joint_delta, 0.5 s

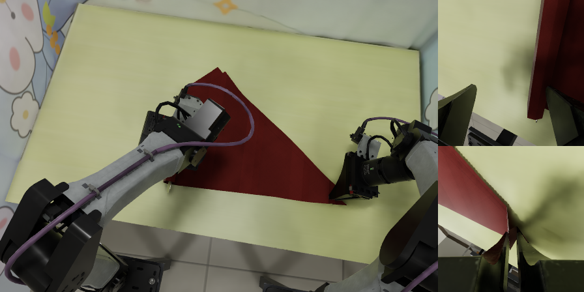R joints -20 115 71 -59 -25 -25, 269 -258 15, -5 47 -88, 2 -88 -47, 9. L joints -27 96 59 -46 -35 -23, 285 170 66, 36 46 -81, 6 -88 -47, 87. Camera 88 -3 802, 30 6 -95, 18 -98 0

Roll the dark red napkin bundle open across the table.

R500494502505522495491 L534483479502498544500
